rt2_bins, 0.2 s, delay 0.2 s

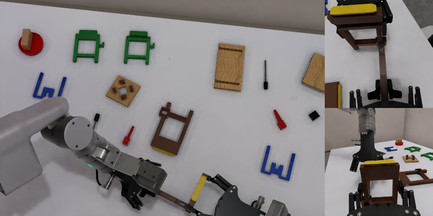R 337 -19 77, 29 96 0, 96 -29 0, 66. L 335 81 41, -19 -61 -77, -96 29 0, 12. Camera 188 36 993, 33 5 -94, 16 -99 0

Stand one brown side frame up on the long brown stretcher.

0 128 128 128 128 128 128 165 126 123 128 128 128 128 255
